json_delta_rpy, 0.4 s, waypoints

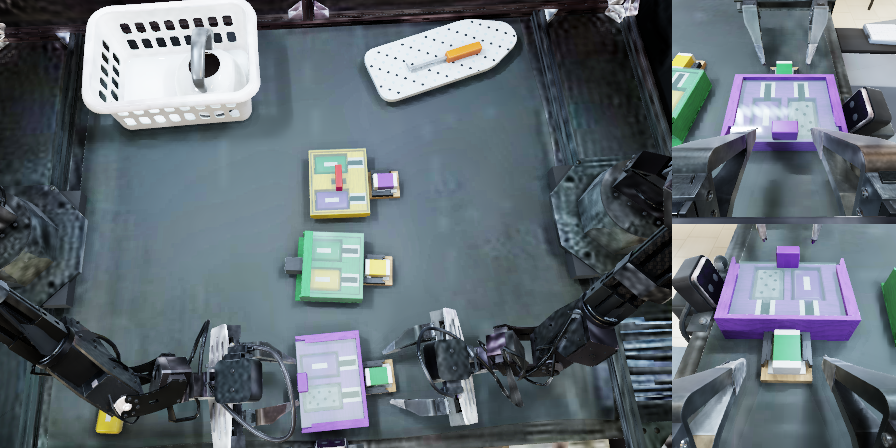R -221 -93 31, -5 84 -54, 100 6 0, 62. L -224 54 62, 3 -82 -58, -100 -4 0, 46. Camera -279 -7 831, 34 -2 -94, -6 -100 0

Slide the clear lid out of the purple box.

{"right": {"position": {"x": 2.1, "y": 15.3, "z": -13.9}, "rotation": {"roll": 0.6, "pitch": 0.5, "yaw": -0.8}}, "left": {"position": {"x": -1.2, "y": -10.8, "z": -12.8}, "rotation": {"roll": -0.4, "pitch": 0.4, "yaw": 0.5}}}
